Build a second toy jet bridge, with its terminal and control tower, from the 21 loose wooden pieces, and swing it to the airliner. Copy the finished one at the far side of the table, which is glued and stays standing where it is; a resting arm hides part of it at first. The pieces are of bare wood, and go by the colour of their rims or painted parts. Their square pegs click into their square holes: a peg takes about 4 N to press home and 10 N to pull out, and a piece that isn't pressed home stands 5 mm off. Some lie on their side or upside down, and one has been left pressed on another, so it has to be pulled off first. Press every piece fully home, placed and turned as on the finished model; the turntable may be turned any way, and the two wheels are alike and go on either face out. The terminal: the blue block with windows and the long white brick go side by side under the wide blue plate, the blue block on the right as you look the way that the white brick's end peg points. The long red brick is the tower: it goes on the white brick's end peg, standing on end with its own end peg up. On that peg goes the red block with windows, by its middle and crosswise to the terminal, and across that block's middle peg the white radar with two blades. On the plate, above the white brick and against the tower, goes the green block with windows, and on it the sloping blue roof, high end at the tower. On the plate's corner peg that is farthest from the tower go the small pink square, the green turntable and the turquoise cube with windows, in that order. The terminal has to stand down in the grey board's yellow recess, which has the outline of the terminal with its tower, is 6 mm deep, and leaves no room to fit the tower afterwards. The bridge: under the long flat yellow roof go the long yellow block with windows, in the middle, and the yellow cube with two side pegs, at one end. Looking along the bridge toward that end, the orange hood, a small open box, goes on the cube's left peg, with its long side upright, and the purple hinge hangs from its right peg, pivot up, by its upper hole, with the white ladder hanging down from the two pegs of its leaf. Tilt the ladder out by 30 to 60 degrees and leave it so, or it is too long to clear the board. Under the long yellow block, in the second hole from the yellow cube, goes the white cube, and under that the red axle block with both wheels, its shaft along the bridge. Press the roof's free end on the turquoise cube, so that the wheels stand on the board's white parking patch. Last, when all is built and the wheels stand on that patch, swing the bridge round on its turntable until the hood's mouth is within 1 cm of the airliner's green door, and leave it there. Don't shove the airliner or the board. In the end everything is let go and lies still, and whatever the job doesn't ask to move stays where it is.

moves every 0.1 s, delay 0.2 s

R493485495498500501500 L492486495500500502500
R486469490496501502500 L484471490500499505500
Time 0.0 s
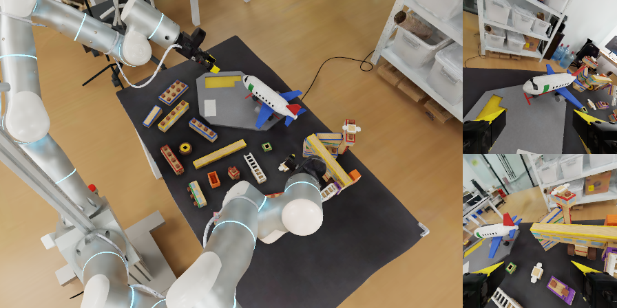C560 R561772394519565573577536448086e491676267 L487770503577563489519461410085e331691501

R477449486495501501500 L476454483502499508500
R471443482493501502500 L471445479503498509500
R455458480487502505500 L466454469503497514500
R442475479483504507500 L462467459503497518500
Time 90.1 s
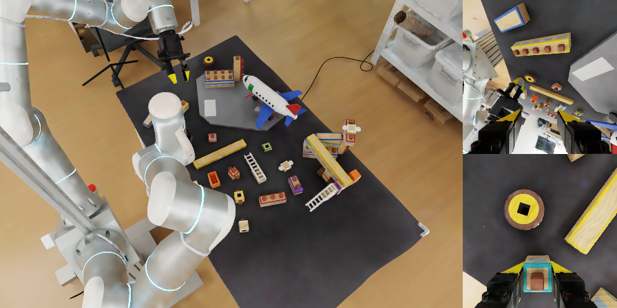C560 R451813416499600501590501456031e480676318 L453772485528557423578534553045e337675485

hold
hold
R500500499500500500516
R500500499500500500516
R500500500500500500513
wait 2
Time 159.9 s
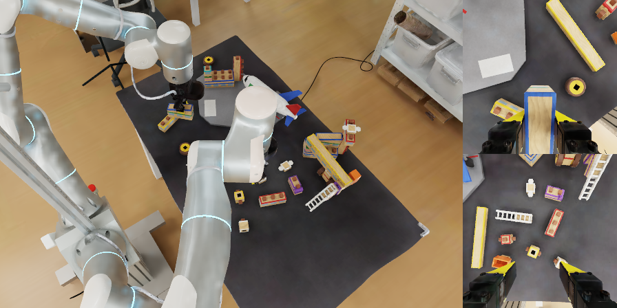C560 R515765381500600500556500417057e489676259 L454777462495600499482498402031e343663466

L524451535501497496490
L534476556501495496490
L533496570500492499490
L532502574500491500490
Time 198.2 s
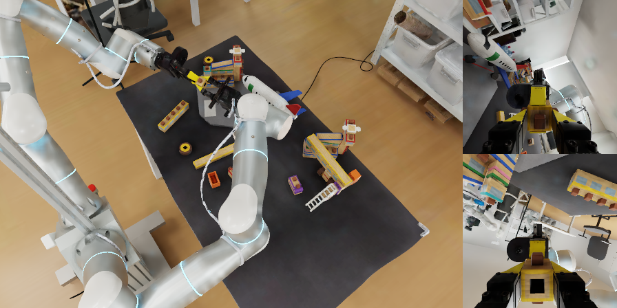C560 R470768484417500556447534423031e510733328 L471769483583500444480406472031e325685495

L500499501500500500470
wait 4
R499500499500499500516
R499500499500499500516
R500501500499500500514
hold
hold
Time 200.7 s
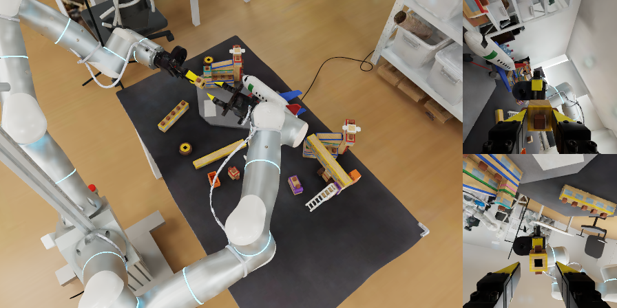C560 R484768474417500555448533422046e515732319 L466768485581499441479406472031e322683494

R525499470499500488500 L491512484529503514490
R526499453498500477500 L497508472530507514490
R524492441498498469500 L500508469529509515490
R517491438497496467500 L500512469528510516490
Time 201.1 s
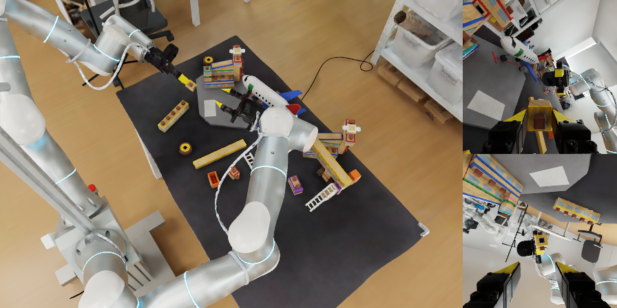C560 R493770463418513555453540421046e515725310 L460779486577539449499421438031e317679489

R512492437496494467500 L499516471528512516490
R511493436495492467500 L498520474527513518490
R512494436494491467500 L498521480527514520490
R512494437494490468500 L500519485527515520490
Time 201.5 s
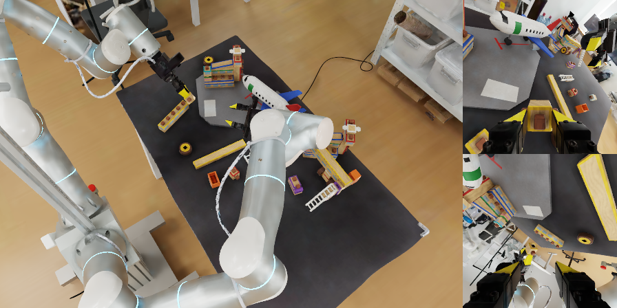C560 R500768442427548549477551417046e513706294 L458784476558570459505447415030e320676485

R511494437493488469500 L502516487527516520490
R511495437491487470500 L504514485526518521490
R511495438490486471500 L506513482524519522490
R511495438489486472500 L508512481522519522490
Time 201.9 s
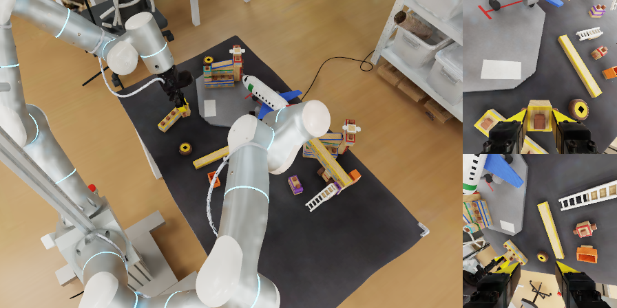C560 R507767415454584531517542411046e502688277 L453795468521596482496483402030e337668474

R511495438488485473500 L509521487514512513490
R510495438487484474500 L511529493506505503490
R507496452489487480500 L500525499
R504498463491490485500 L494515500
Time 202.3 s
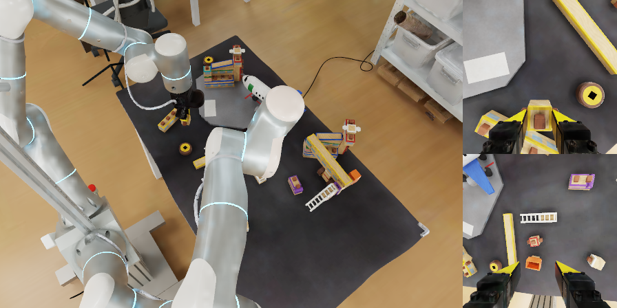C560 R514766390487599508548513413046e494680265 L457802463502600500481500402030e354664463

R501500480495495493500 L498504500
R498500493
hold
hold
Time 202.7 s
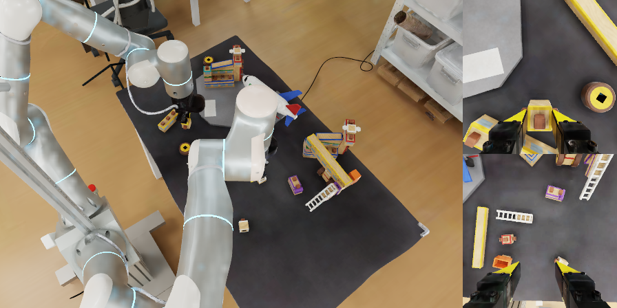C560 R515765381500600500556500417046e490677259 L455805463501600500481500402031e357665463

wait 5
L501509499
L502518497
L499518497
L497513498
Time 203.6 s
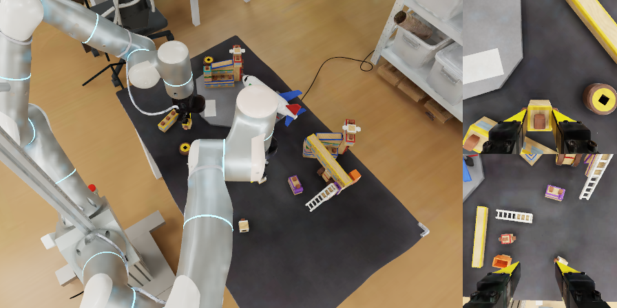C560 R515765381500600500556500417046e490677259 L456808463501600500482500402031e359666463

L499505499
hold
hold
hold
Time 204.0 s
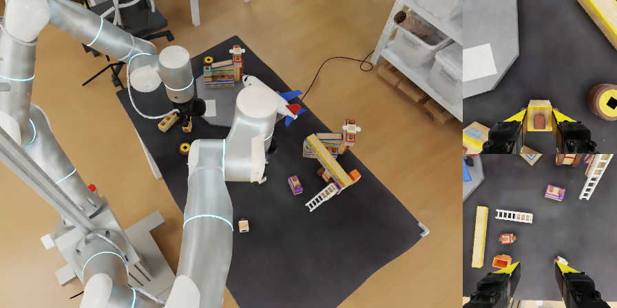C560 R515765381499600500556500417046e490677259 L456811462500600500481500402031e361667464

L500501499500500500516
L500501499500500500516
L500501499500500500513
hold
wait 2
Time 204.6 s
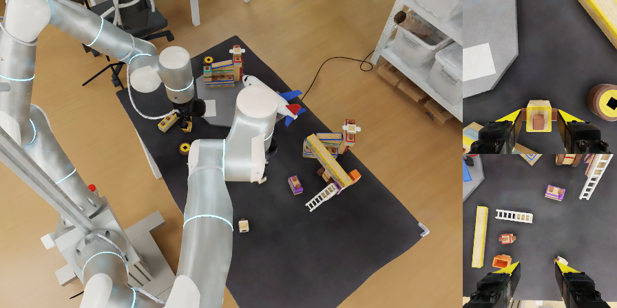C560 R515765381499600500556500417046e490677259 L456811462500600500481500402045e361667464

hold
L500488500
L500477500
L503468501
L505465502
L504477502
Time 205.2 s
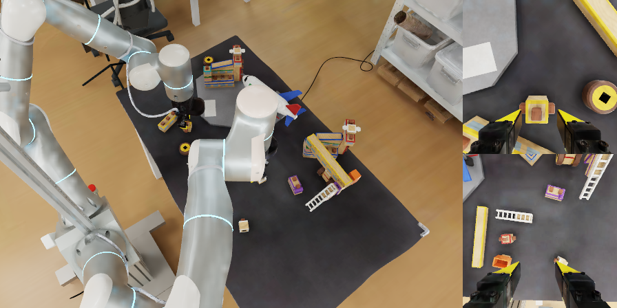C560 R515765381499600500556500417046e490677259 L455807462499600499481499402045e359666463

L504488502
L501497501
hold
hold
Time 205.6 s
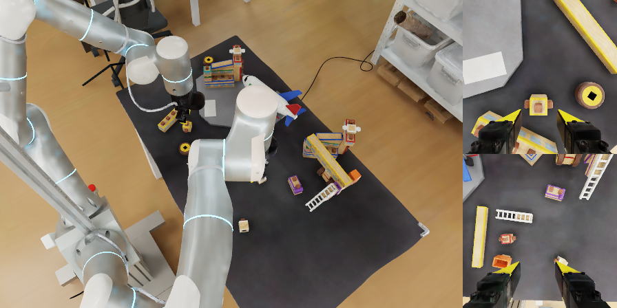C560 R515765381499600500556500417046e490677260 L456800462500600500481500402045e354664462

hold
R499510496494492499500
R498520491489484499500
R495532490483477501500
R495538487478472502500
R495541488477471505500
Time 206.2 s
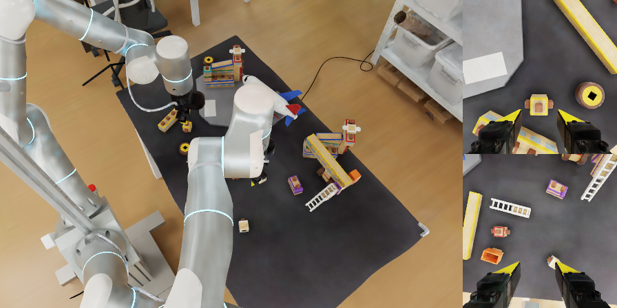C560 R515771377501599486572490432046e492678267 L456800462500600500482500402045e354664462

R493541489477472507500
R495541489477474509500
R495542488476474510500
R495542488476475513500
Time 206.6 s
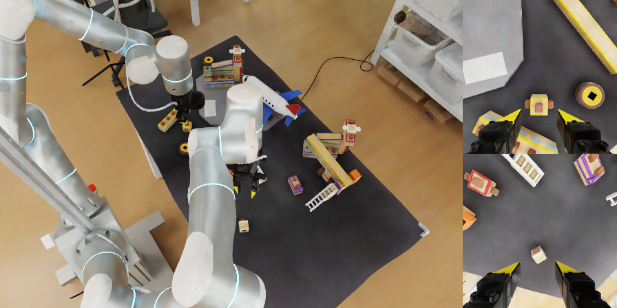C560 R513786370504589455595483473046e496681285 L456800462500600500482500402045e354664462

R494543487476477515500
R497537488483485510500
R499530488489492506500
R501516491495496503500
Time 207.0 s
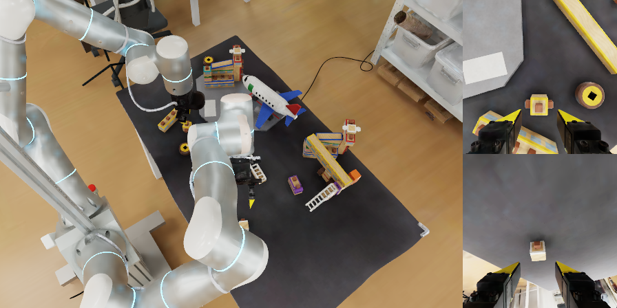C560 R511801365507573432600497508046e499687302 L456800462500600500482500402045e354664462

R501508496
R501502500
hold
hold
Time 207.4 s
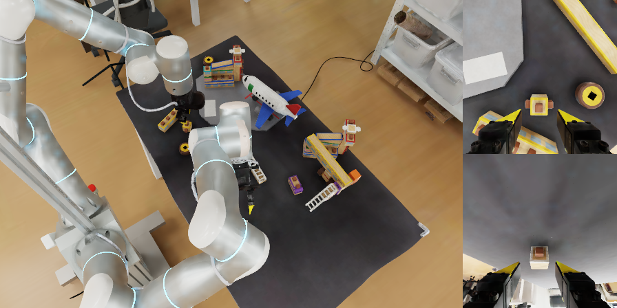C560 R511804362507570429599500511046e500690306 L456800462500600500482500402045e354664462

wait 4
R501510490
R502520479
R502522473
R503520474
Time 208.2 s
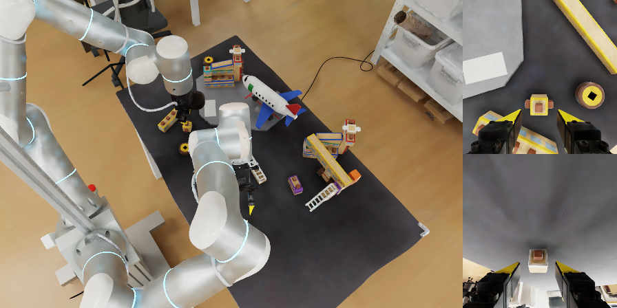C560 R512807361508571430599500512046e500690305 L456800462500600500482500402045e354664462

R502512484
R501506490
R501502497500501499460
R501500498500501499460
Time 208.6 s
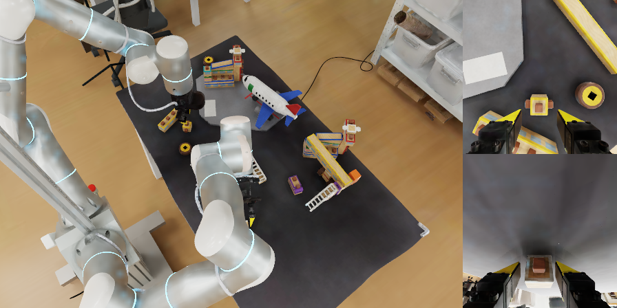C560 R512813354508571430599501512046e503692301 L456800462500600500482500402045e354664462

R501500499500501500467
R501499499500501500469
R501499499500501500469
R501500499500501500469
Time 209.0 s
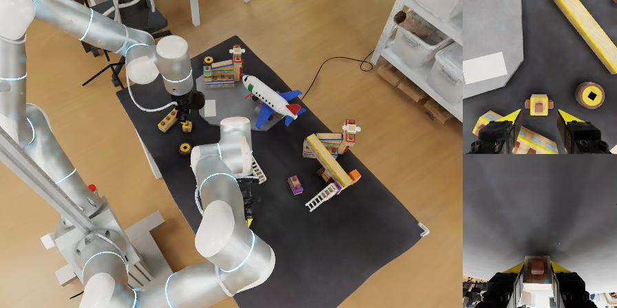C560 R512813354508571430599500511031e503691301 L456800462500600500482500402045e354664462

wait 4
R500481500
R500462500
R489456516506495511490
R477461528512491523490
R469470534517490529490
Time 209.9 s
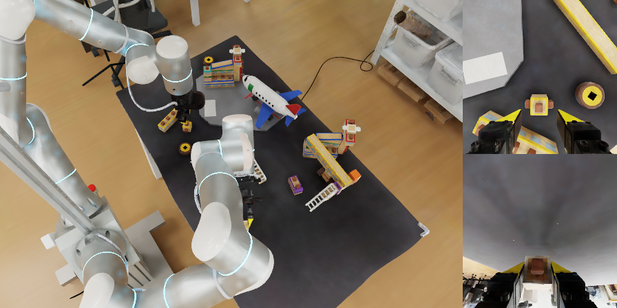C560 R510804353503571430599508513031e502689297 L456800462500600500482500402045e354664462

R467476536519489531490
R466486536522487530490
R465494536524486529490
R464497533525486528490
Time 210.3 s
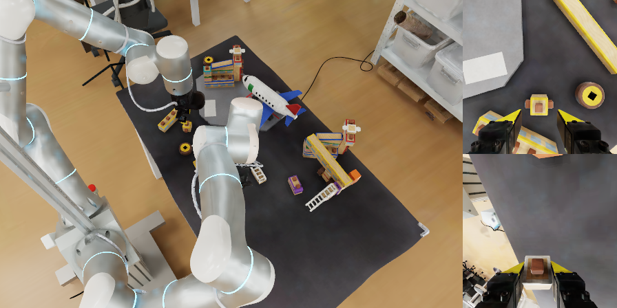C560 R496795367479583449582543537031e503689289 L456800462500600500482500402045e354664462

R464499532526486526490
R464499532528486523490
R461499530530485522490
R460505528531485520490
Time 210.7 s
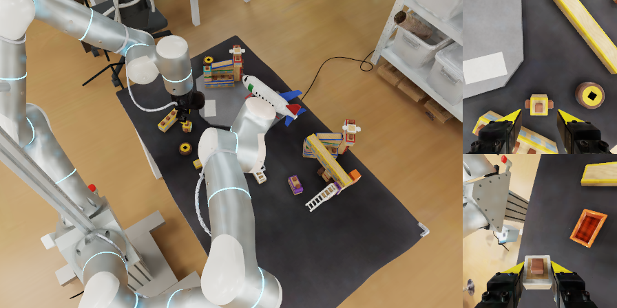C560 R484795380458586472556549567031e507694281 L456800462500600500482500402045e354664462

R460511528532486518490
R458518526533487516490
R456521525533488514490
R469530510518492508490
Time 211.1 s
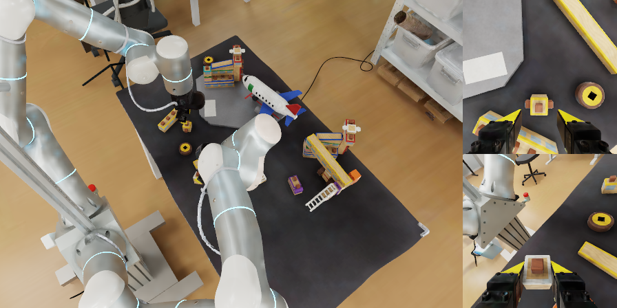C560 R469797397437577506526514596031e513705274 L456800462500600500482500402045e354664462

R483538497503497504490e512529505
R494524497e507517504
R496511497
R498502500
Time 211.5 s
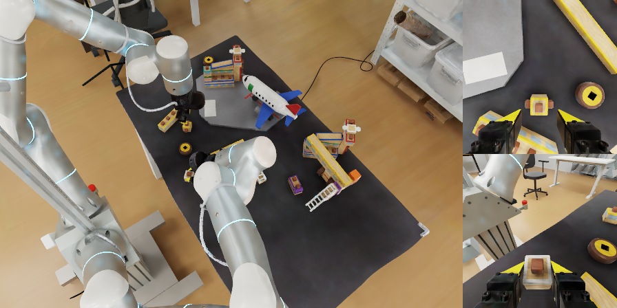C560 R462808399431571513520501598031e518715273 L456800462500600500482500402045e354664462

hold
hold
R499509500
R499517500
R498517498
